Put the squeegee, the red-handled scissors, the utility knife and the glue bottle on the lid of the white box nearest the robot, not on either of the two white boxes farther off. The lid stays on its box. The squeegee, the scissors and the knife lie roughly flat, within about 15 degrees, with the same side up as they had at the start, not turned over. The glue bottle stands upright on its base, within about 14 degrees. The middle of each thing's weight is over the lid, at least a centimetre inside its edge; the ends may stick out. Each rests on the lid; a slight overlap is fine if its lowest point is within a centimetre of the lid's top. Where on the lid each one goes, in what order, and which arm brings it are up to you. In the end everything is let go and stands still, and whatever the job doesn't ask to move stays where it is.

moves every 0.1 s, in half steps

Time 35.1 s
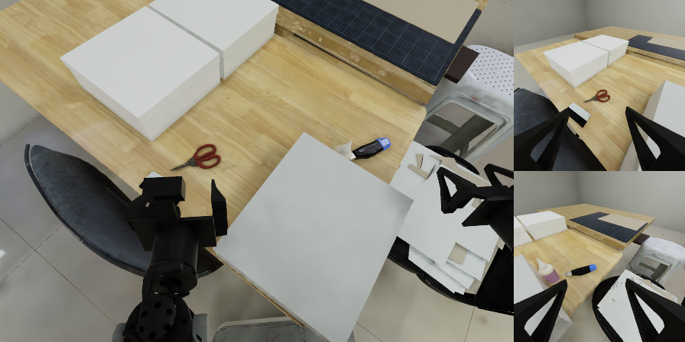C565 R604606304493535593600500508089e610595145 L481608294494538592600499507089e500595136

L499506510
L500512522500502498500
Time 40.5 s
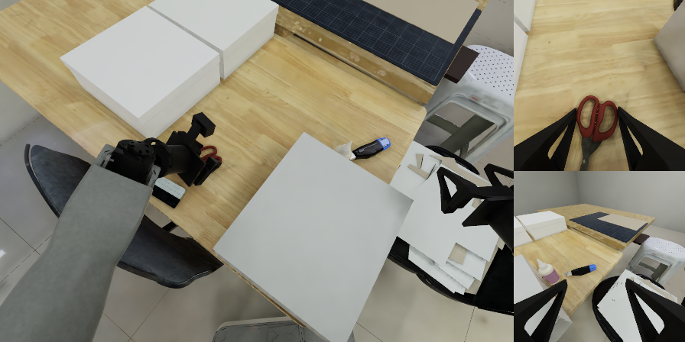C565 R604606304493535593600500508089e610595145 L487646327551572547568499427064e446591195

L513412481504502500490
L529388464506510500490
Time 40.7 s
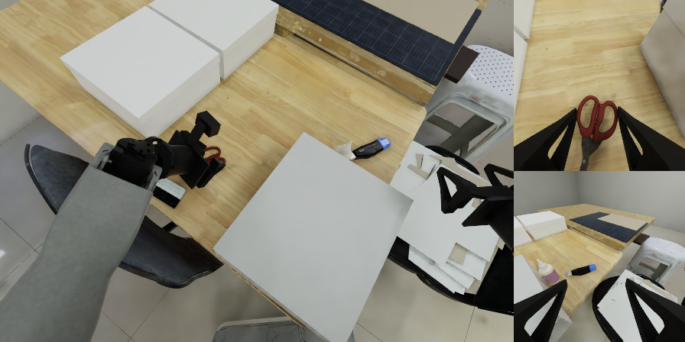C565 R604606304493535593600500508089e610595145 L490639323552572545567499426064e443590192

L540382447506516500490
L553388430506524498490
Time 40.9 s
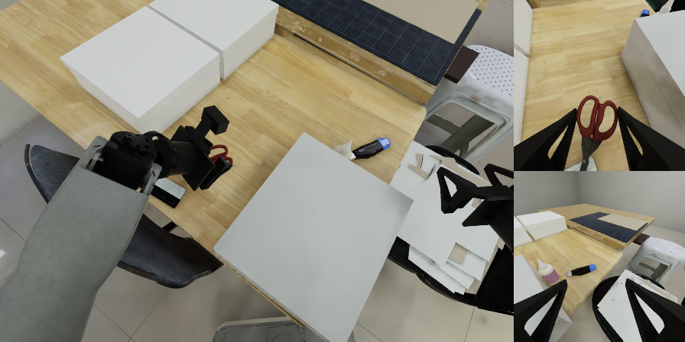C565 R604606304493535593600500508089e610595145 L495628317555572543562499421064e439588188

L560402418504530500490
L564422410504532500490
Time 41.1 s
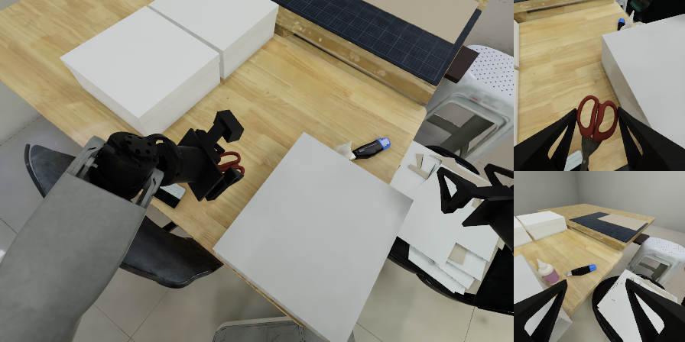C565 R604606304493535593600500508089e610595145 L500621310559572538555499417064e436586186

L571430407504532500490
L575450401504530500490
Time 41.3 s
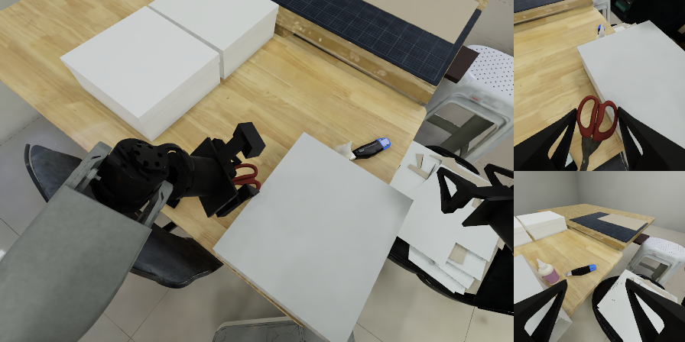C565 R604606304493535593600500508089e610595145 L510614297564571529543499410064e432583182

L581464397504532500490
L579488401504526500490
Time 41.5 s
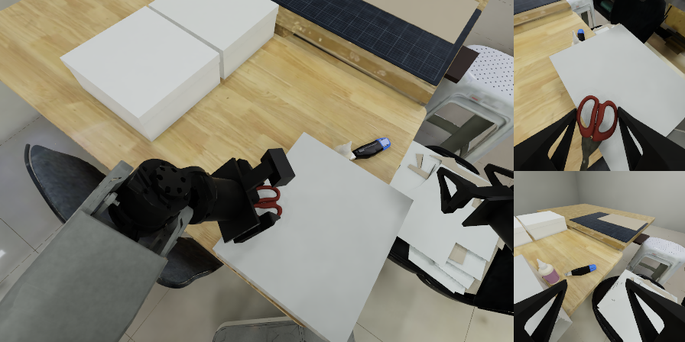C565 R604606304493535593600500508089e610595145 L519612286567571522533498406064e430582179

L575504409504522500490
L561518428504512500490
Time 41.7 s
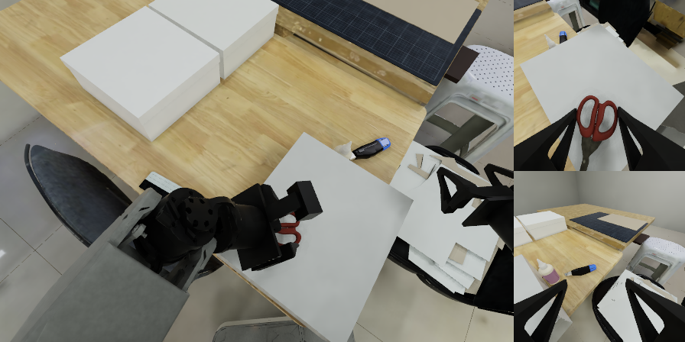C565 R604606304493535593600500508089e610595145 L525614278567572517527498404064e430582177

L548526447504504498490
L528526474
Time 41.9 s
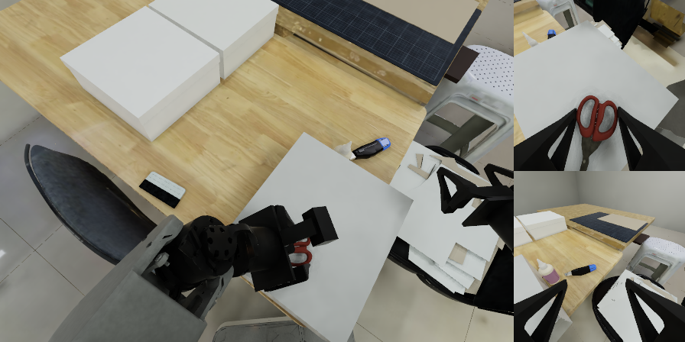C565 R604606304493535593600500508089e610595145 L530619270568572516525498403064e431582172

L519522485
L510516501
